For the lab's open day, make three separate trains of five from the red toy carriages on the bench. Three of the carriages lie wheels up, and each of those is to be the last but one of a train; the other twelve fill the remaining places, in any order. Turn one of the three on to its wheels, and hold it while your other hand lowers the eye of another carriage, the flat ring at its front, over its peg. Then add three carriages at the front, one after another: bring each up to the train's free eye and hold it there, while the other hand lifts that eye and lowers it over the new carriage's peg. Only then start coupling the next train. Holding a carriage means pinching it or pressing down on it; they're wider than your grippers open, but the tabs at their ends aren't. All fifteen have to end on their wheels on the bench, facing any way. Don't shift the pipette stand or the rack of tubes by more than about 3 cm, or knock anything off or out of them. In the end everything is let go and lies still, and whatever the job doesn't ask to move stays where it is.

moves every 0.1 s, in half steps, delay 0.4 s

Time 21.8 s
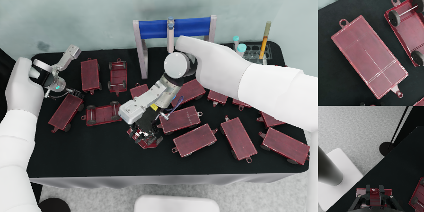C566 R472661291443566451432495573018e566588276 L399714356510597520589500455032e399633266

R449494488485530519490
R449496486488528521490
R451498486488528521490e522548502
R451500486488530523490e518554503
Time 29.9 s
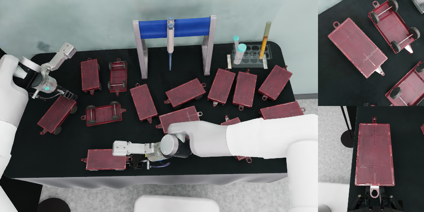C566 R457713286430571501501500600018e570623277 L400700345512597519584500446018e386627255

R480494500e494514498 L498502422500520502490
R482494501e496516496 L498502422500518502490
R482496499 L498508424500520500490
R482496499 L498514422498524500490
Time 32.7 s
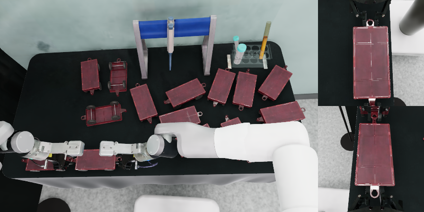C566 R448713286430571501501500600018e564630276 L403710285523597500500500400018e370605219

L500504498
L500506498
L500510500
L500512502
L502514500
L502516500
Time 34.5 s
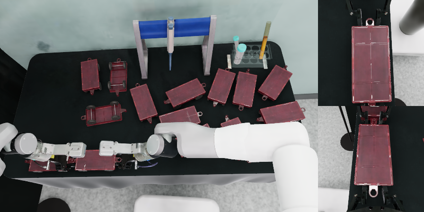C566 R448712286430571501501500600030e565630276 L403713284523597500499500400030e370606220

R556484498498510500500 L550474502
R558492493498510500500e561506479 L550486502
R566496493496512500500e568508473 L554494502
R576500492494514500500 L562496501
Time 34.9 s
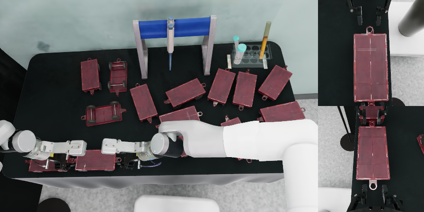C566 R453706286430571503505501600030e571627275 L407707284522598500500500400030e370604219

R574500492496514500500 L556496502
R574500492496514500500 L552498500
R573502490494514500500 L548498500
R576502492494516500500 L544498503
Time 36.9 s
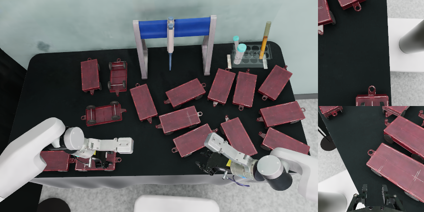C566 R526704283436571530553513584030e625615227 L442704285523597500499500400030e373620231

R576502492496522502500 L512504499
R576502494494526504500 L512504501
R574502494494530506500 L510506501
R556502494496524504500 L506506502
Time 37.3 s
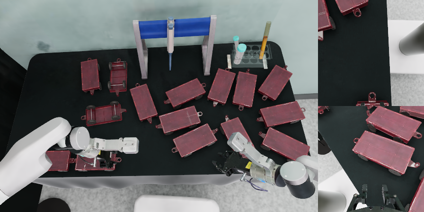C566 R541704282439570536563515576030e627611214 L446704284523597500499500400030e374622233

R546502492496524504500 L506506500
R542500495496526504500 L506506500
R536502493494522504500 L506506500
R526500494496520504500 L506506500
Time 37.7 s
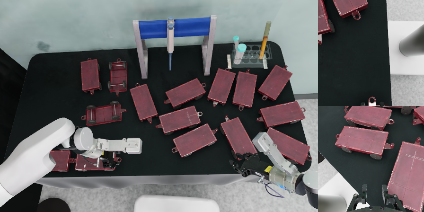C566 R555704282444570545575519563030e628607202 L448705284523597500499500400030e375624234

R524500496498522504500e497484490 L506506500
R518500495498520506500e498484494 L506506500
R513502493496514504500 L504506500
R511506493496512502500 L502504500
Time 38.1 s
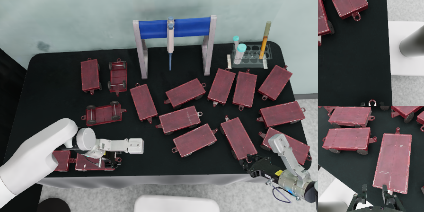C566 R563704281450569552584523549030e627605197 L449706284523597500499500400030e375625235

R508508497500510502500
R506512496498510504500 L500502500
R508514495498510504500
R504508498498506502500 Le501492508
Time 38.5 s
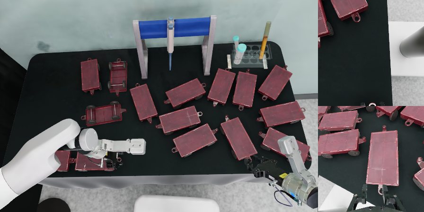C566 R567704281456569558589526538030e627603195 L450707284523597500499500400030e376626235

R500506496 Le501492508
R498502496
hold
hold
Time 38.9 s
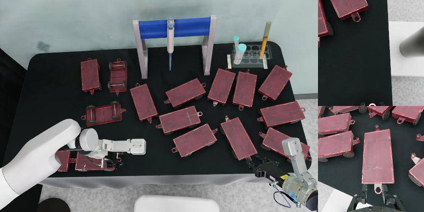C566 R569705281458568561591528531030e627603195 L451708284523597500499500400030e376626235

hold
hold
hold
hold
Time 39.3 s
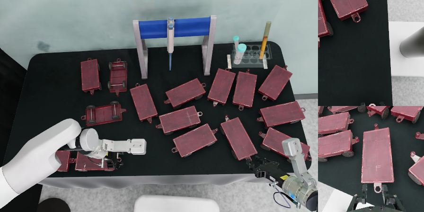C566 R569706281459568560591528531030e627603195 L451708284523597500499500400030e376625236

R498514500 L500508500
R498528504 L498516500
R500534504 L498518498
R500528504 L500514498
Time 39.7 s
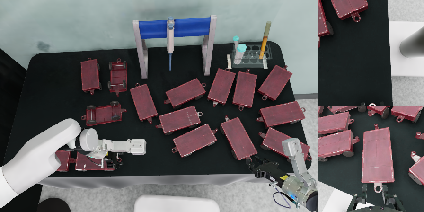C566 R569706281459568560591528531030e627603196 L450708284523597500499500400030e376625236

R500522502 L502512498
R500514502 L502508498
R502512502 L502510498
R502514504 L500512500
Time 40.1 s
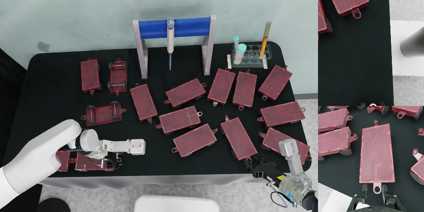C566 R569710281458568560591528531030e627605200 L449710285523597500500500400030e376625236

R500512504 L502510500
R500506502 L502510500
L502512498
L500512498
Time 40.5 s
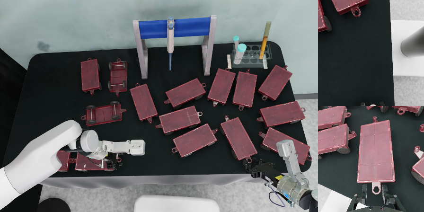C566 R569713282458568560591528531030e628607202 L449712285523597500500500400030e376626236

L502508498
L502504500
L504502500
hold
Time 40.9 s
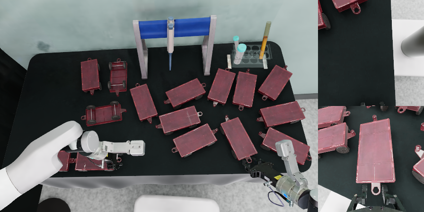C566 R568714282458568560591528531030e628607204 L449714285523597500500500400030e376626236

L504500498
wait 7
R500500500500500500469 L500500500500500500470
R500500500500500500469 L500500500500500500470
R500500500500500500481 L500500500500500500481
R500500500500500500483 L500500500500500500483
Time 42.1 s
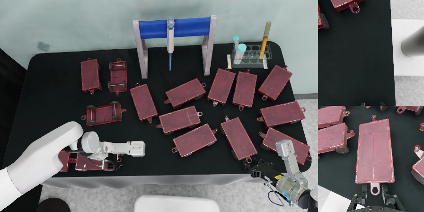C566 R569715282458568560591528531030e628607204 L449714284523597500499500400030e376627236

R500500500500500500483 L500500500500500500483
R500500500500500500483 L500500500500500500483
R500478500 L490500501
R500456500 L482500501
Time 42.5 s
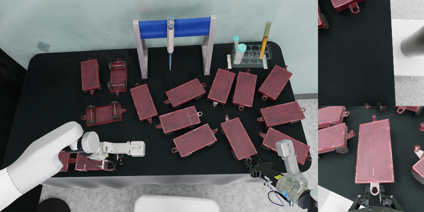C566 R569715282458568560591528531018e628607203 L449714284523597500499500400018e376627236

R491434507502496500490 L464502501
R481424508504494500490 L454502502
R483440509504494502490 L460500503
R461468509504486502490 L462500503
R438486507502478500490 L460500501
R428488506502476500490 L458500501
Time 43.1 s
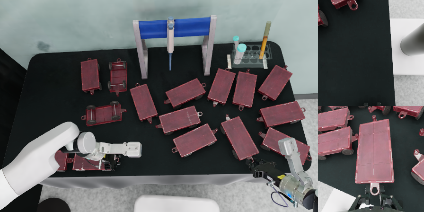C566 R568707281458569559591528532018e627604198 L446714284524597500498500400018e375625234

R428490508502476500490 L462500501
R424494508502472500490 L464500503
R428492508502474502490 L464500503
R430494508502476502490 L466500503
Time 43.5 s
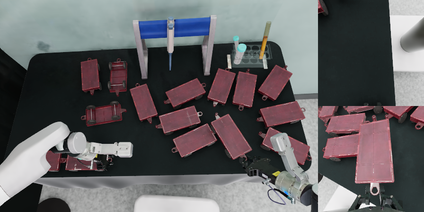C566 R559701282452569554587528541018e627604198 L439714284523597500498500400018e373621231

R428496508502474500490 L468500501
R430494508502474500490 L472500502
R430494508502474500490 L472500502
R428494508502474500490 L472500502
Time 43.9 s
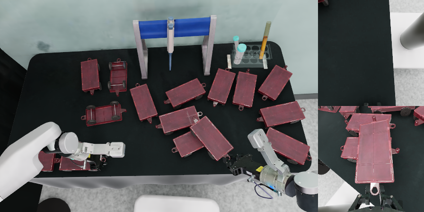C566 R545701282443568545578528556018e628609207 L433715284523597500498500400018e372618228

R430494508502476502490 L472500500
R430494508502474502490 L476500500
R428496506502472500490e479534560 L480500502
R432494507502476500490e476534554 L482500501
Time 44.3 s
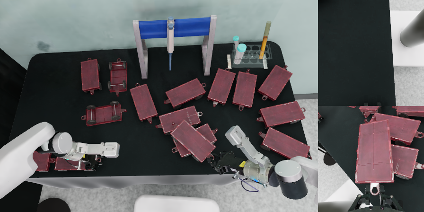C566 R531701283436569534567528569018e627614219 L429715285523597500498500400018e371616227

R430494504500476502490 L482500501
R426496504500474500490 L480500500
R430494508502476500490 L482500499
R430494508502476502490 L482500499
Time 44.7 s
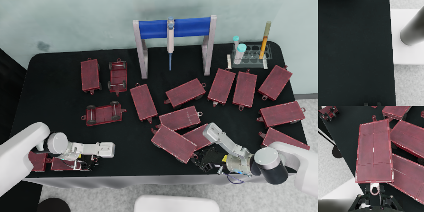C566 R517701284431569522553528580018e623619232 L425715285523597500498500400018e371615226

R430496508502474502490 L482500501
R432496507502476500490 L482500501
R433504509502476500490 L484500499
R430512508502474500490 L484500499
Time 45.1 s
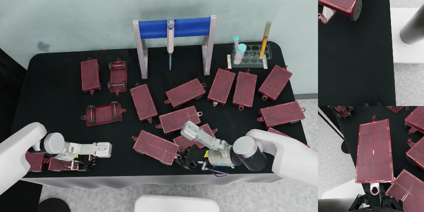C566 R503701284428568510539529587018e616624244 L423715285523597500498500400018e371614225

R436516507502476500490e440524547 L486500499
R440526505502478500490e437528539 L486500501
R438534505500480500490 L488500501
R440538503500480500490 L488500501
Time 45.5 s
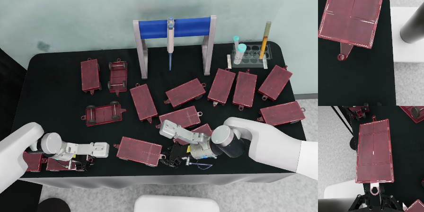C566 R489702284427568497523529593018e605628256 L421715285523597500498500400018e371613224

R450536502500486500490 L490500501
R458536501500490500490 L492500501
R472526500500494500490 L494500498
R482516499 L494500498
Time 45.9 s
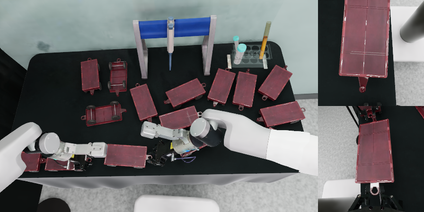C566 R477707285428568486508528596018e592632265 L420715285523597500498500400018e371612224

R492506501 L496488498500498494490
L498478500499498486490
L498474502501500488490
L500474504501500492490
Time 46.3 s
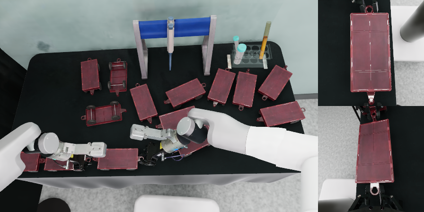C566 R470714285429568481502528596018e583635269 L419715285523597500499500400018e370612224

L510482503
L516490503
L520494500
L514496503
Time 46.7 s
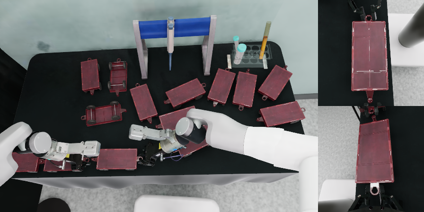C566 R469714285429568481502528596018e582636269 L419711284530595499499499400018e370609222

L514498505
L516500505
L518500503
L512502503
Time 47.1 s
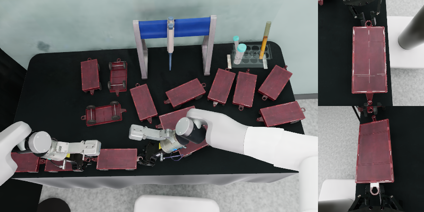C566 R469714285429568481502528596018e582636269 L421709284531595499499499400018e370609222

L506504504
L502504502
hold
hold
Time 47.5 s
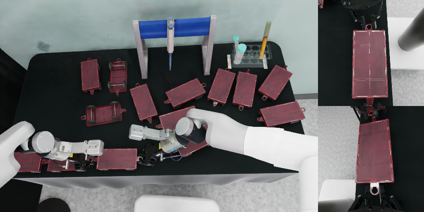C566 R469714285429568481502528596018e582636269 L423710284532595499500499400018e370610222

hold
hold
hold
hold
